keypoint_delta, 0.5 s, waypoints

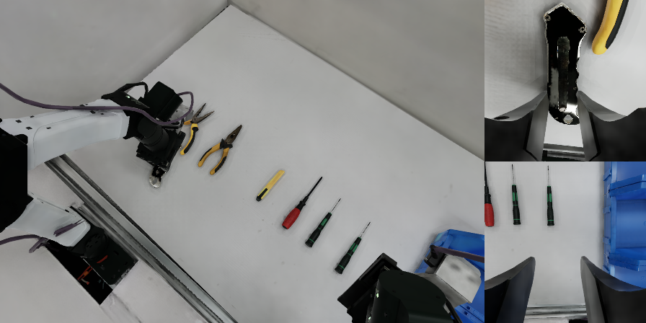R 206 532 -11, 44 75 50, 76 -1 -65, 52. L -215 742 293, 4 99 12, 91 1 -41, 33. Camera 759, -1 93 37, 100 1 0

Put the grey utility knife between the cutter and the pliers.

R500500500497500503503500497 L501462502472498517533499489
